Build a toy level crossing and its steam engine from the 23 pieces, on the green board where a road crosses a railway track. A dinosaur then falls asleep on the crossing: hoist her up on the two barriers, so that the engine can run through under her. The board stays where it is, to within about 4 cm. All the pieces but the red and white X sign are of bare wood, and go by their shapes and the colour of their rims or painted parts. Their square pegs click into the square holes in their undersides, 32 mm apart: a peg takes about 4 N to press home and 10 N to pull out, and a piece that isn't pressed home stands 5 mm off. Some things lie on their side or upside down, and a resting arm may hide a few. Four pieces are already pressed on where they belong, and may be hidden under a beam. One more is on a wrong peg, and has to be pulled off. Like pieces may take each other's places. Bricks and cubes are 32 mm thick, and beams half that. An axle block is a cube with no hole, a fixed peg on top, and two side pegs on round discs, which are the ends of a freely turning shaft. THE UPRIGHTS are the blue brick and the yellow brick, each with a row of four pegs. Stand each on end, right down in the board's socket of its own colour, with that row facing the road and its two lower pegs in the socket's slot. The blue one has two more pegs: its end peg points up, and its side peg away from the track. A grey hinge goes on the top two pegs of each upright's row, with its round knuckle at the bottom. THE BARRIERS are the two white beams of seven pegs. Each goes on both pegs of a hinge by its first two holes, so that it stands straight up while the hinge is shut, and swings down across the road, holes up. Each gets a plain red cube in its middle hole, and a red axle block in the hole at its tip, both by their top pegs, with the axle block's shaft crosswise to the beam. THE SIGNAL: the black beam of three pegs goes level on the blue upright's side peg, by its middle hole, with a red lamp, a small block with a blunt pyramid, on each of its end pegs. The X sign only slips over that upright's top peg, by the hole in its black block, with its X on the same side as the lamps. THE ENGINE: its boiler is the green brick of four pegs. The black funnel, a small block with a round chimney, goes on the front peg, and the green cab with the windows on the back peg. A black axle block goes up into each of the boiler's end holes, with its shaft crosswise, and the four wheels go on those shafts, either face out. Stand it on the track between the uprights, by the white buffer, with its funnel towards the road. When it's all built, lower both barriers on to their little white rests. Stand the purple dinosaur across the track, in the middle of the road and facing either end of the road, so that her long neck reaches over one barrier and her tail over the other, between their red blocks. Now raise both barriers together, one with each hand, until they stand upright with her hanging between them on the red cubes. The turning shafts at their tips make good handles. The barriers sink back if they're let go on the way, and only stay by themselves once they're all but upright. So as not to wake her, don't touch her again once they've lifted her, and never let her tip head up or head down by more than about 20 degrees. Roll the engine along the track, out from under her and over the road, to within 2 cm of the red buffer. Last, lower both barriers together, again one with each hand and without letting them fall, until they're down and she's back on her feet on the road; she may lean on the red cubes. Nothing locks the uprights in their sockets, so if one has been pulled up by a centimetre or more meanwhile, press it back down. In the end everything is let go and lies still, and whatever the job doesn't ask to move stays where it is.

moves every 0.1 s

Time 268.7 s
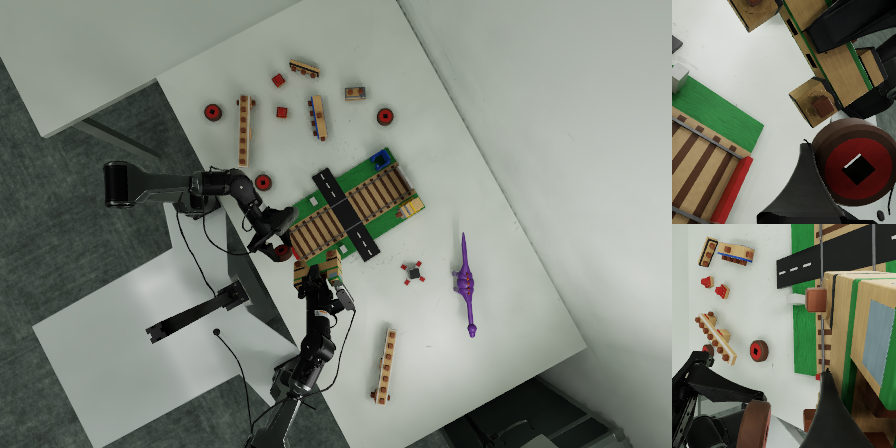C588 R487786230495569573539568438031 L463783240542554427450446432051

L496494489497502495490
L497494490498502495490
L497494490498502495490
L497494490498502496490
L497494491498502496490
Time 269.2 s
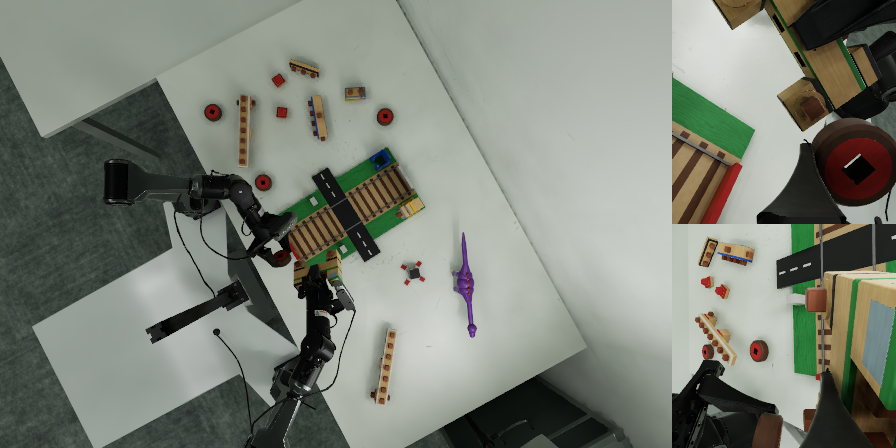C588 R487786230495569573539568438031 L463784236542551425449445434051

L498493495499501496490
L499493497499501496490
L499492498500501496490
L499492498500501496490
L499492499500501497490
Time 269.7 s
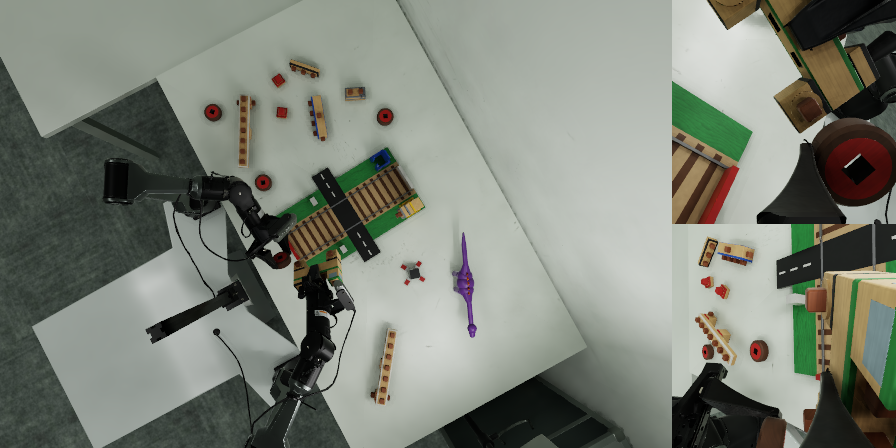C588 R487786230495569573539568438031 L463784235543550425449446434051

L499492499500502497490
L499493499500502497490
L499494499
L499495499
L499497499
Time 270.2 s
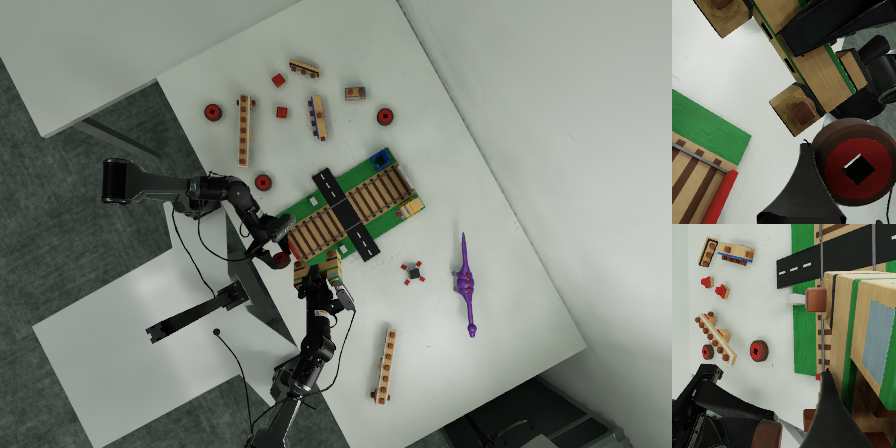C588 R487786230495569573539568438031 L462783235544549425446447434051

L499499499
hold
hold
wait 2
L507501502500501499490
L514501504501503497490
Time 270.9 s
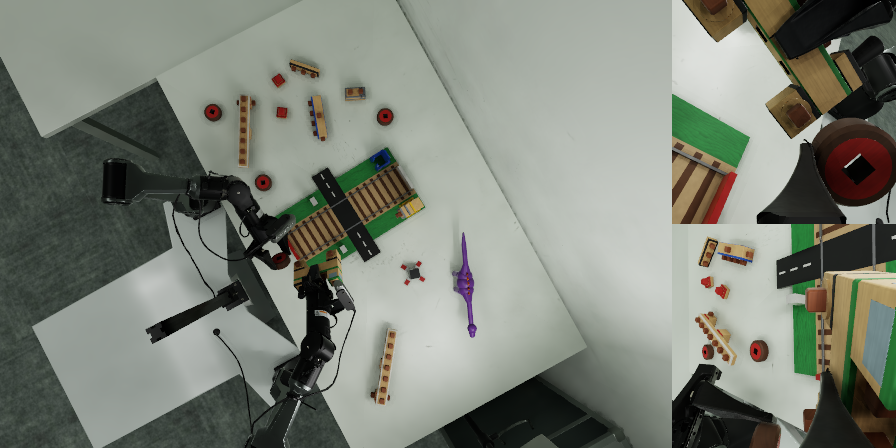C588 R487786230495569573539568438031 L463782235543549424444448435051

L520503505502505495490
L522506505502505495490
L518507504502505495490
L515507503502505496490
L511507501501504497490
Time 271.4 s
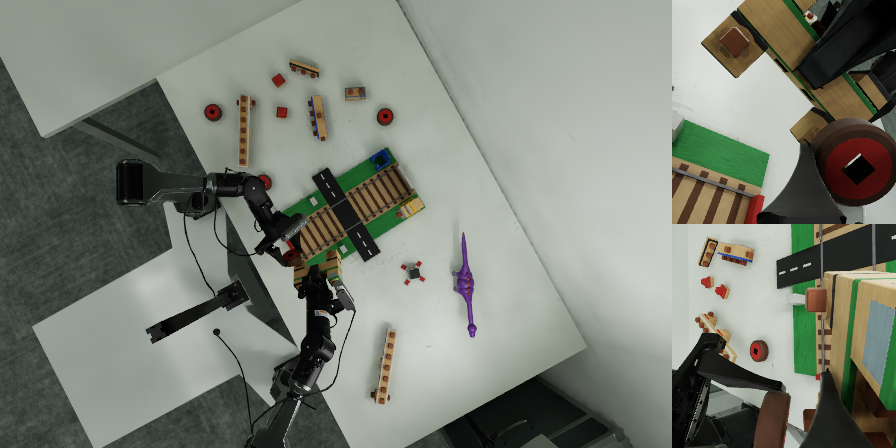C588 R487786230495569573539568438031 L470783237541548423435456438051

L509507499501503498490
L506506499
L504505499
L502504500
L502504500
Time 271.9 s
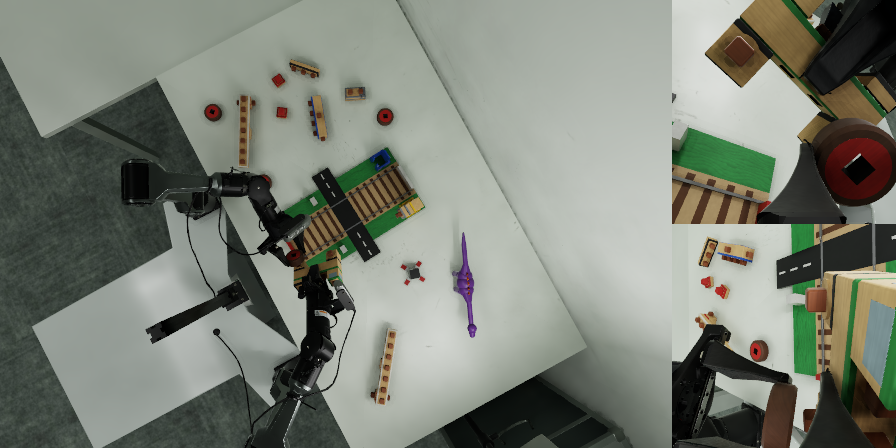C588 R487786230495569573539568438031 L472784237541548422433458439051

L502504500
L502504499
L502504498
L502505497
L501505497
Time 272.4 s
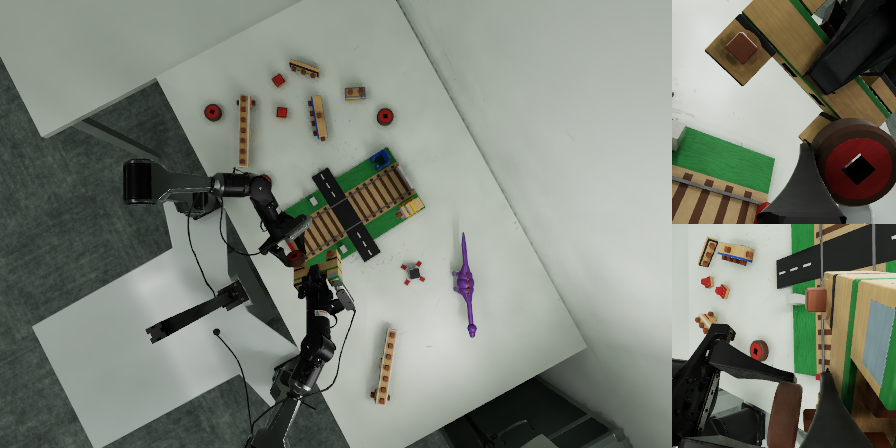C588 R487786230495569573539568438031 L472785236540547422433456440051

L501506497
L501506499
L501506500
L499505500501498502490
L498505499
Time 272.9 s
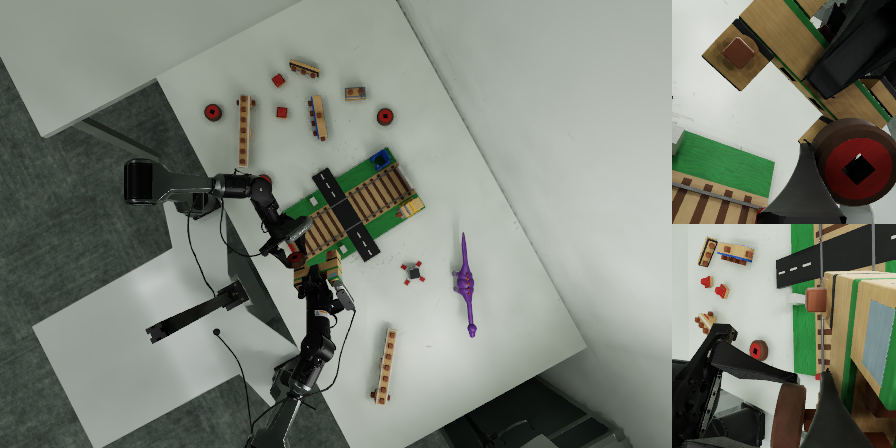C588 R487786229495569572539568438031 L472785235540547422433457440051

L497505498
L496504498
R500498501 L496504497
R500498501 L495503497
R500498502 L495503497
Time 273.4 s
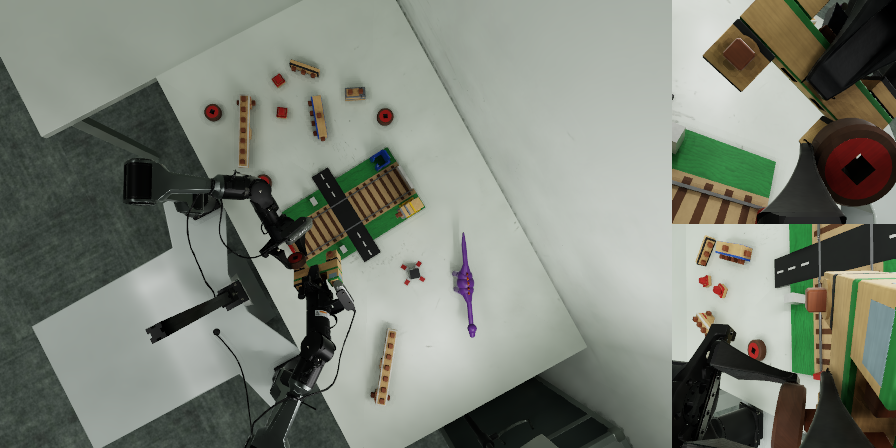C588 R487787229495569572539568438031 L473785235541548422434457438051

R500498502 L495503497
R500497501 L495503497
R500497501 L495503497
R500497501 L495503498
R501497502 L496503498502498501490
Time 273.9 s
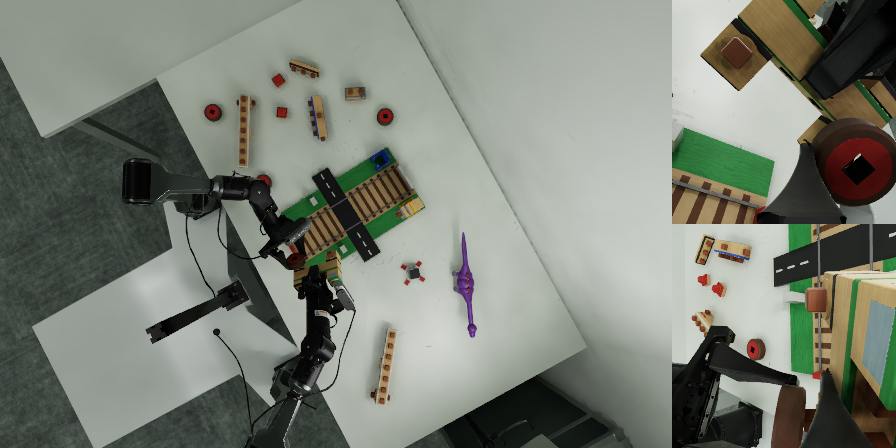C588 R487787229494569572539568438031 L472785234542548423435457438051

R501497502 L497503499503498500490
R501497502 L498503499503497500490
R501497501 L498503500504498499490
R501498501 L498504500504498499490
R501498501 L498504500504498499490
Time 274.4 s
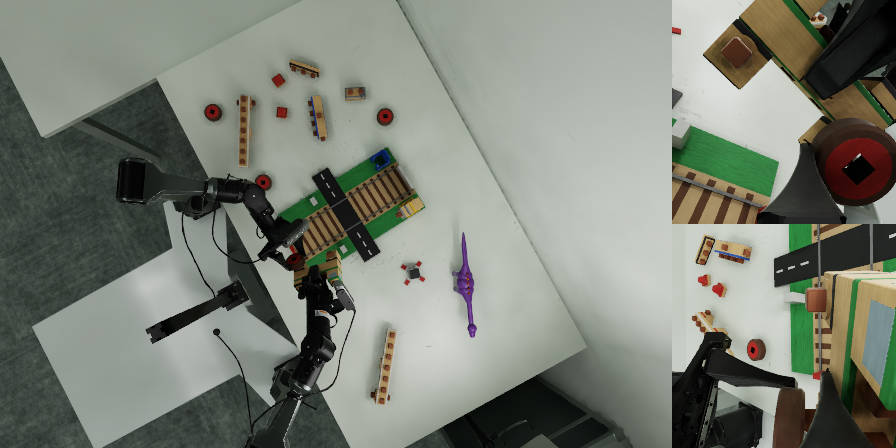C588 R487787229495569572539568438031 L472785234546550426437460433051

L498504500504498500490
L499504500504498500490
L499505499505498500490
L500505500505498499490
L500506500506497499490
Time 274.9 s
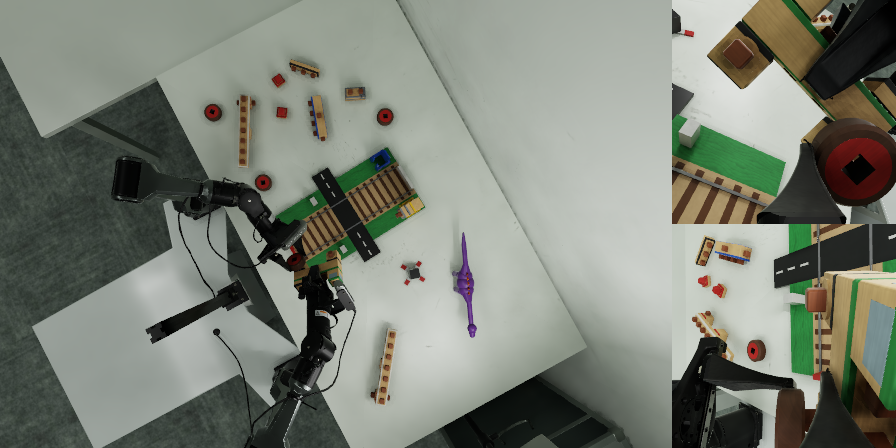C588 R487787229495569572539568438031 L472785234550552431439464429051

L500506500506497499490
L500506501506497500490
L500506501504498500490
L501506502503498500490
L501506502
